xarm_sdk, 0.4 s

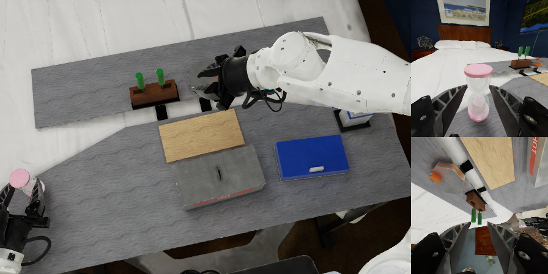R 513 -19 335, 37 65 -66, -87 50 1, 39. L 394 409 230, 93 -30 -20, -30 -95 0, 44. Camera 72 65 1143, 35 -8 -93, -22 -98 0
right.set_servo_cartesian([512.8, -19.0, 335.1, 179.1, 48.5, -120.7])
right.set_gripper_position(412)
left.set_servo_cartesian([393.7, 409.0, 229.7, -179.9, -78.2, -17.8])
left.set_gripper_position(455)

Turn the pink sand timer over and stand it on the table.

right.set_servo_cartesian([512.8, -19.0, 335.0, 179.1, 48.5, -120.8])
right.set_gripper_position(415)
left.set_servo_cartesian([395.2, 408.1, 257.2, -109.4, -53.3, -92.2])
left.set_gripper_position(339)
